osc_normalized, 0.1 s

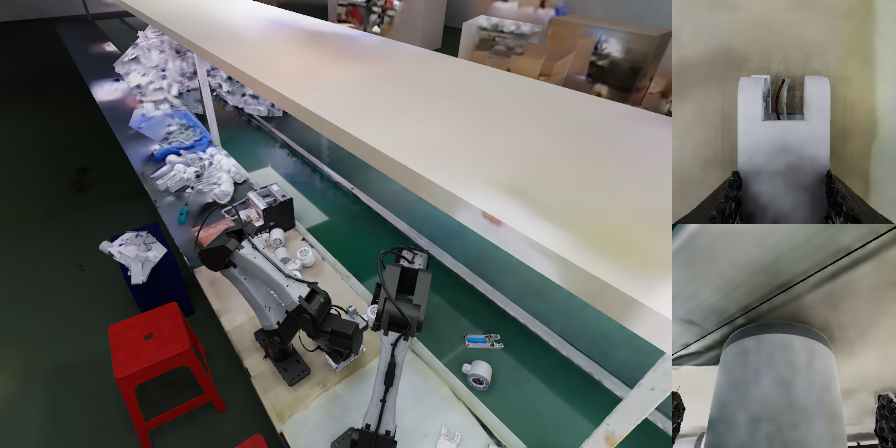R 280 116 35, -38 31 -87, -65 -76 1, 93. L 134 78 36, 44 3 -90, 2 -100 -2, 40. Camera -238 -383 931, 47 63 -61, 80 -60 0

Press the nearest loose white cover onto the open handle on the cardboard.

[0.000, 0.000, 0.000, 0.000, 0.000, 0.000, -0.99, 0.001, 0.000, -0.018, 0.000, 0.000, 0.000, 1.00]
